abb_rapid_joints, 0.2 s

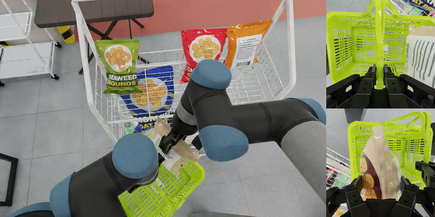R joints -181 -100 130 -108 -76 144, 316 -60 1032, -20 25 -95, -51 80 32, 64. L joints -247 -109 142 -123 -90 -102, 238 34 1006, 0 0 -100, 59 -81 0, 11. Camera 152 1 1651, 42 -7 -91, -15 -99 1
T_ROB_R: MoveAbsJ [-181.3,-100.1,130.1,-107.8,-75.6,144.3], vmax, fine, tool0;
T_ROB_R: g_MoveTo 63.7;
T_ROB_L: MoveAbsJ [-246.5,-108.8,141.7,-123.1,-90.3,-102.5], vmax, fine, tool0;
T_ROB_L: g_MoveTo 10.8;

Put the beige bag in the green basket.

T_ROB_R: MoveAbsJ [-179.3,-94.4,133.9,-119.1,-78.1,146.3], vmax, fine, tool0;
T_ROB_R: g_MoveTo 63.5;
T_ROB_L: g_MoveTo 0.1;
